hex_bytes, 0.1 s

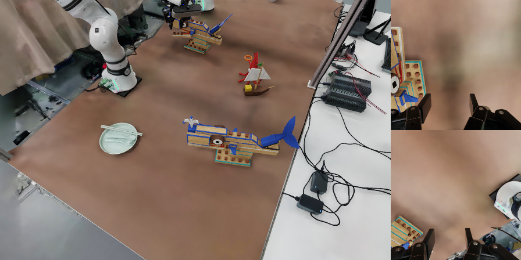R -96 545 979, -21 95 25, -91 -10 -40, 48. L -7 654 1534, 21 97 -11, 50 -1 87, 59. Camera 901, -1 82 57, 100 1 0

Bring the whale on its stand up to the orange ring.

80080080080080080074B7C07767EE7FD82B806547
